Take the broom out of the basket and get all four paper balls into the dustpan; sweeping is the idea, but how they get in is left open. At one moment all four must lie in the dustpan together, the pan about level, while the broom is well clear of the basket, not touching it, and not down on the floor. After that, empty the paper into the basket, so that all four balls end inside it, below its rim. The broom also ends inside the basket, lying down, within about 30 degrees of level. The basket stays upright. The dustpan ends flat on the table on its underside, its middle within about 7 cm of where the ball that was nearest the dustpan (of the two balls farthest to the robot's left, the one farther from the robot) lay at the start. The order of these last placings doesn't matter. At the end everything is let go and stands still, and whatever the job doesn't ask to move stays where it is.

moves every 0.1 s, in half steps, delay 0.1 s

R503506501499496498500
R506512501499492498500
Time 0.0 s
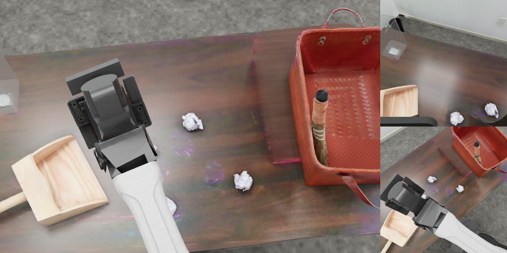C567 R457708339469566568591500541074

R510530501497482495500
R517546501493474493500
R527574501488462489500
R531596496483454485500
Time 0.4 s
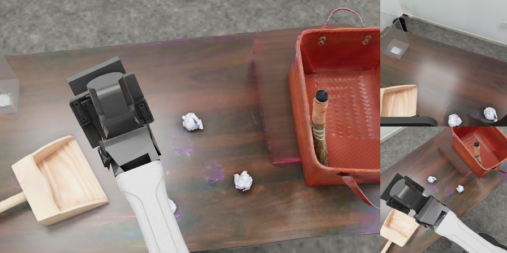C567 R459709341465566567588498548074

R527610494479446483500
R524618494478442481500
R523618492479440483500
R526616488477438484500
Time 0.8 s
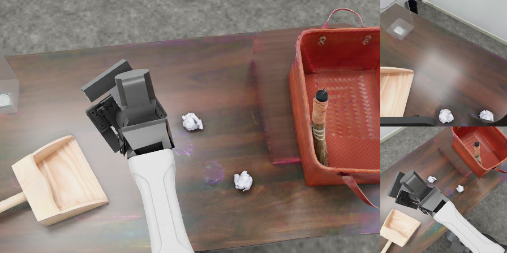C567 R464721342457573553574495567074

R528614484478438485500
R529616479476440485500
R519590471479454490500
R519586466477458491500
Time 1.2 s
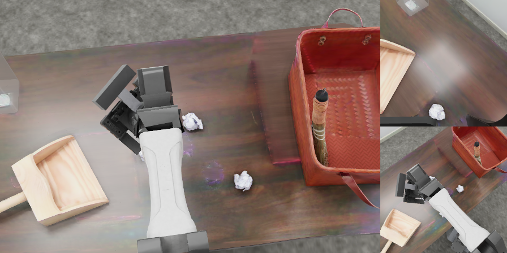C567 R468733345451579538555494583074

R519578466478462493500
R522582469477464491500
R518568469478472493500
R515556471480476494500
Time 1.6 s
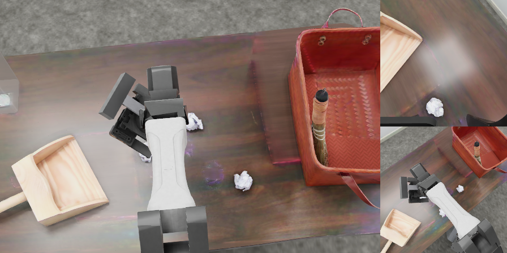C567 R470741344450582527541495591074

R513548472482480495500
R515546476483482497500
R515542476483484497500
R515538478484484498500
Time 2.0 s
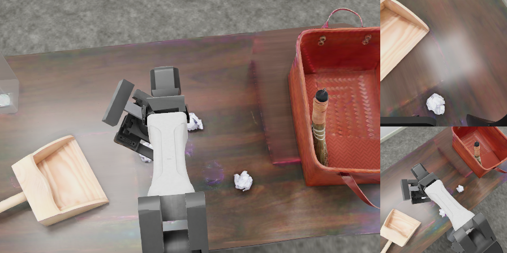C567 R471745343450584522533496594074

R510532479483488499500
R510532479483490499500
R510532479484490498500
R511532476484490498500
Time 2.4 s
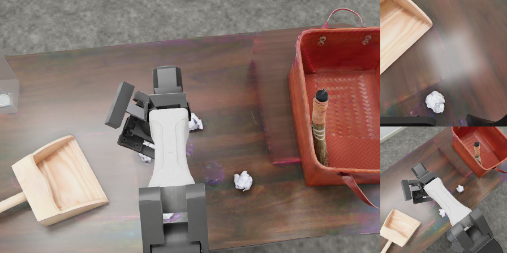C567 R472747344450585518528496596074

R509528477484494501500
R509524477484496501500
R507522478487498502500
R505520478487498502500
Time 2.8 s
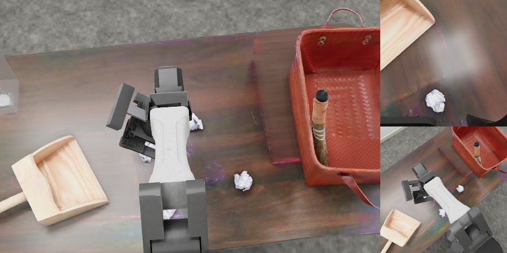C567 R473748343450585516525497597074

R505520478487498502500
R505520478487500502500
R503514483489500502500
R501508490494500502500
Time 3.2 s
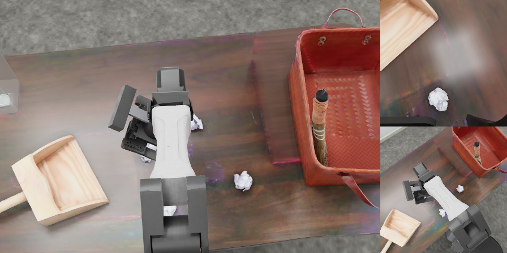C567 R474750341450586511525502597074

R498504494
hold
hold
hold
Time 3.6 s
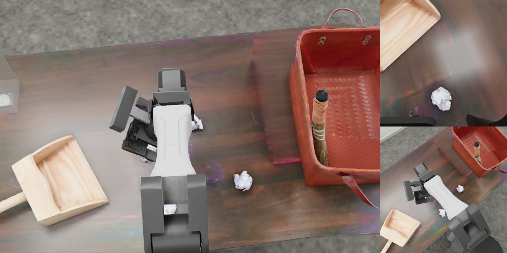C567 R474750341449586510525503597074

R488528500500500500495
R476556504500500500495
R474560505500500500495
R471560510
R470548520507502500500
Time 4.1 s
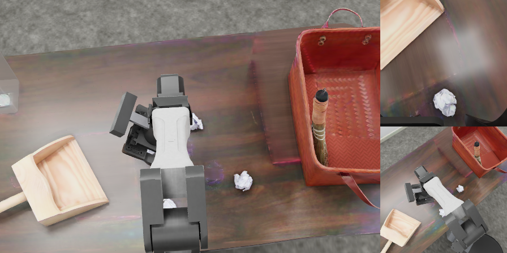C567 R472758339449586506524507597067

R474538522509502499500
R479532519509504499500
R485522517508504497500
R488514515506504498500
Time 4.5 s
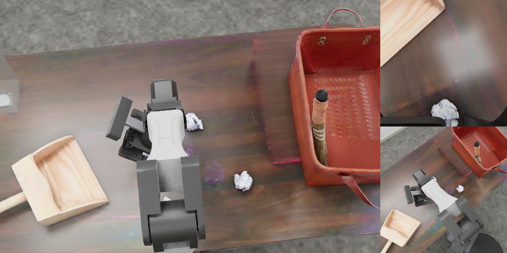C567 R469763340449586508524505597067

R492510513506504498495
R494510509505504497495
R494508506503502498495
R494508506503502498495
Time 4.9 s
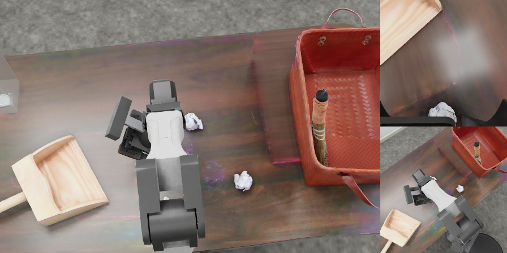C567 R469763341449585509524504597059

R494506506503502498495
R496506505502502496495
R499506503501502497495
R501504502501502497495
